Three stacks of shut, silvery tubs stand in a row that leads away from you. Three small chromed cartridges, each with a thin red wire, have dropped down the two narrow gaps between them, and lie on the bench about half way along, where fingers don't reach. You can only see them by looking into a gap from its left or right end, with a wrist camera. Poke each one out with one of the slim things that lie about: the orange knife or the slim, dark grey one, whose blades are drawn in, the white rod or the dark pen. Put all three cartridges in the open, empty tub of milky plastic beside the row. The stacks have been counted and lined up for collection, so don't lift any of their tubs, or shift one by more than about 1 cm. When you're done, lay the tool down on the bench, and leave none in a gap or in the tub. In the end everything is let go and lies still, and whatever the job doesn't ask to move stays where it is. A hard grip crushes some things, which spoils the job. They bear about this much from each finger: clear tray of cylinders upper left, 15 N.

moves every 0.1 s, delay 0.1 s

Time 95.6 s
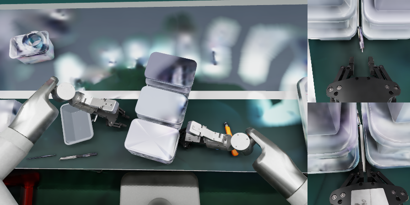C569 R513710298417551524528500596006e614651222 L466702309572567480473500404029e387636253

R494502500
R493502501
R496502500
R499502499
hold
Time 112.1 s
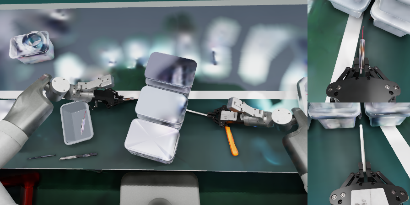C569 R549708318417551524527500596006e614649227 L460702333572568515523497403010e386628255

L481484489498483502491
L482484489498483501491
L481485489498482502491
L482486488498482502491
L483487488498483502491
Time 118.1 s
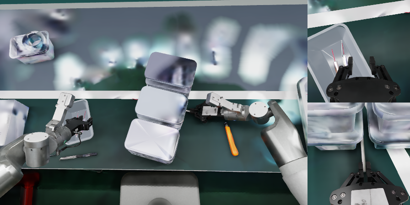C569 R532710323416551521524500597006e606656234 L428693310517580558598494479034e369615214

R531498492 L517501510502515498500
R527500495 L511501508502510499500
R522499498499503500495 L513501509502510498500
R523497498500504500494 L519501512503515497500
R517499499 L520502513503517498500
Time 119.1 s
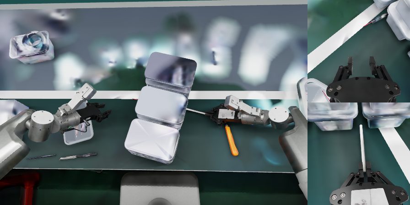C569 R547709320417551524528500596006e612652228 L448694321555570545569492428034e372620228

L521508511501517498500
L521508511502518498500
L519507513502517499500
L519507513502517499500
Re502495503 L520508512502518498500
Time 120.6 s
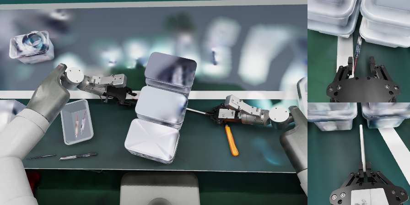C569 R547708320417551524528500596006e612651229 L474703334577563494493499400034e400635266

L506503504500505500500
L505503504501504500500
L505503503501504500500
L505503503500505500500
L503502502
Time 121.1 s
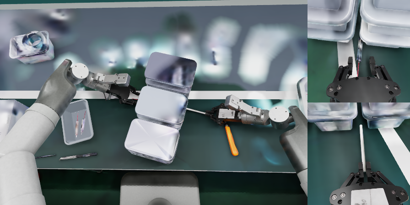C569 R547708320417551524528500596006e612650229 L477704335577563487484500401034e407636271

Re502496503 L501501502
Re502496503
hold
hold
hold
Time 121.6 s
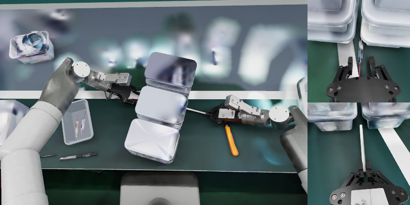C569 R547708320417551524528500596006e613650229 L478705336576563486482500402034e410636272

R514501501 L506509499501501503494
R529502503 L512517498501503506494
R535504511 L511514497500503503500
R532504517 L505508500
R517505512 L500507500
R506506506 L502507498
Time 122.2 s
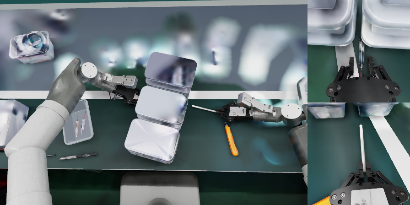C569 R559710323417551524527500596006e612650232 L481710336573567485480500402029e414637274

R501504501499500500514 L501505498500500500472e500497501
R501502500499500500513 L500503499500500500472e499496501
R501501501500500500511 L499501500500500501485
L500501500500500501491
L500501500500500500491
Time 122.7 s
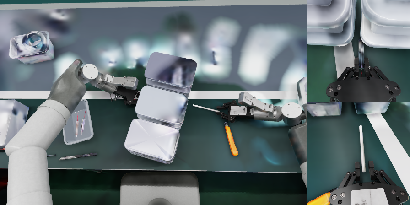C569 R560711324417550524528500596018e611650233 L481711335573567485480500402010e415637274

L500501500500500500491
hold
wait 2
R502485500
R504470499
R504466500
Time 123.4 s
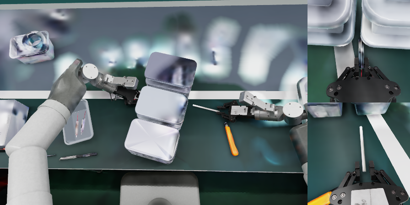C569 R561708323417551523528501596018e612649233 L481711335573567485479500402010e414636274

R505467499e512480495 L493495501
R506465498e512478494 L486489502
R508464498 L483485504
R504477498 L491487504
R501491500 L486488502501493501491e474484491
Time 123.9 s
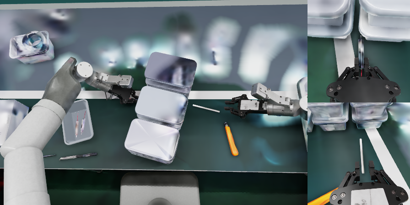C569 R564691323417551524528500596018e617640230 L476709336572567485480500402010e411635273

L477486500501486502491e456479481
L467486494500483502491
L472484490499482500491
L476485489499481500491
Re502493502 L479484490499481501491
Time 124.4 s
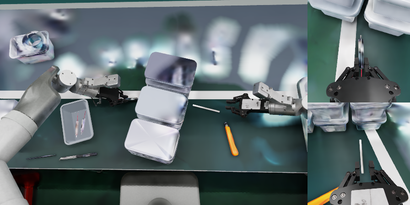C569 R564690323417551524528500596018e618639229 L464703334572569505509498400010e392627261

Re502492502 L480485489499482501491
L481484489500482500491
L480486489500482500491
L480487489499482501491
L481489488499481501491
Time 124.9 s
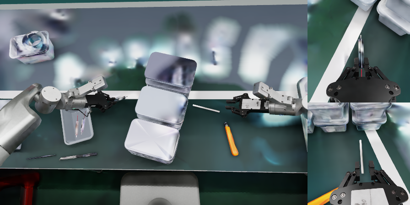C569 R564690323417551524528500596018e618638230 L453698330564571529543497410010e378622244

L482489488499482500491
L481491486499482500491
L480491488499481501491
Re502493502 L481493487499482501491
Re502493502 L482493487499482501491
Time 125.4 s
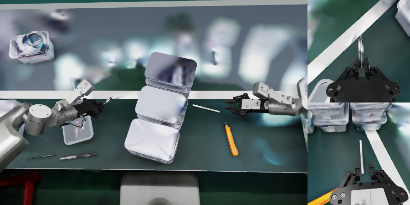C569 R564690323417550524528500596018e618637230 L441694324548573548573497431010e372619228

L481495486499481501491
L481495487499482501491
L482497486499482501491
L482498487499482501491
L482499486499482500491
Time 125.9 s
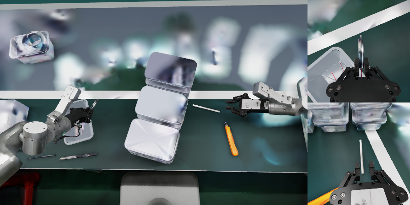C569 R564690323417551524527500596018e619636230 L430692318527576560592498461010e370616218

L482499486499481500491
L484500487499483501491
L487499489499487501491
Re501494502 L490499491499489500491
Re502493502 L495499496500494500491
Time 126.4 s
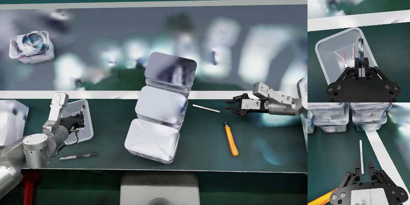C569 R564690323417550524528500596018e619636230 L421692313506577563600499491010e369614213

L497500496500495500491
L494499496500493500491
L496500495499494500491
L496499496500495500491
L497499497500496500491
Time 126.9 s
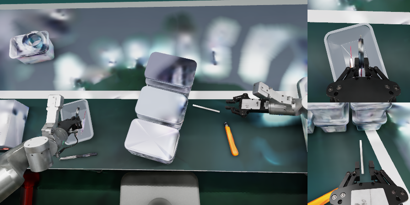C569 R564690323417551524527500596018e619634231 L418692311498577563600500502010e369614212

L496500496499495500491
L496499496500495499491
L500499498
hold
hold
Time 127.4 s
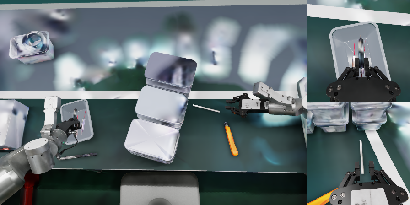C569 R564690323417551524528500596018e619634231 L416692309495578563600500509010e369614212

hold
L500510501
L500522502
L500529501
L500529500
L500524500
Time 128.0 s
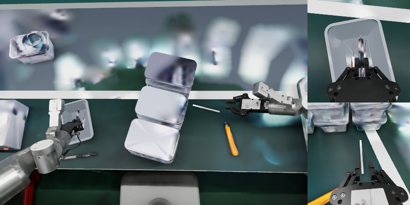C569 R564690323417551524528500596018e619634231 L416701310495577563600499509010e370616215

L500518499
L500509500500500500514
L499503500500500500511
L499500501500500500508
hold
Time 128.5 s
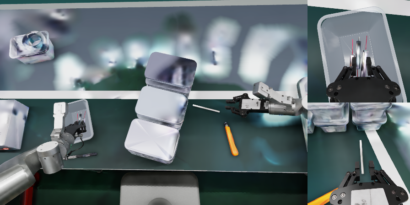C569 R564690323417551524528500596018e619634231 L416707310495578563600499509020e370617218

hold
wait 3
L500480502
L500460503
L501448506
L500448506
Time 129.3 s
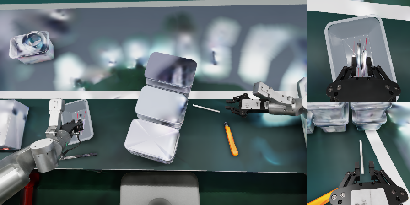C569 R564690323417551524528500596018e619634231 L416697310495579561600499509020e370616215

L500468505
L500487504
hold
hold
hold
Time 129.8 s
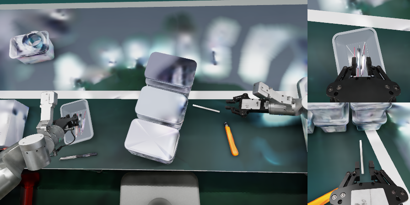C569 R564690323417551524528500596018e619634231 L415687311495578563600499509020e369614211

hold
hold
hold
hold
hold
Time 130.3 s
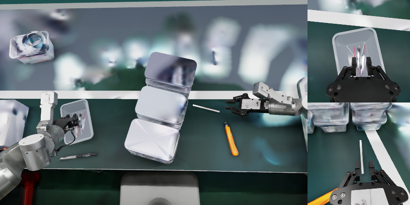C569 R564690323417551524528500596018e619634231 L416687311495578563600499509020e369614211

hold
hold
hold
hold
hold
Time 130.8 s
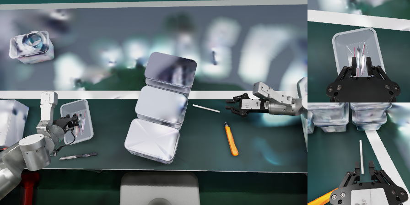C569 R564690323417551524528500596018e619634231 L416687311495578563600499509020e369614211

done
